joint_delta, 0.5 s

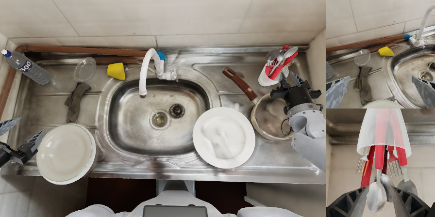R joints -99 46 57 -129 -57 37 10, 448 -378 170, 93 -2 -36, 2 100 0, 27. L joints 3 52 -23 -124 -75 41 -52, 253 403 285, 76 -29 -58, -37 -93 -1, 83. Camera 157 1 837, 26 5 -97, 0 -100 -6

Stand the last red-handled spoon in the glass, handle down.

R634590376409511496432499
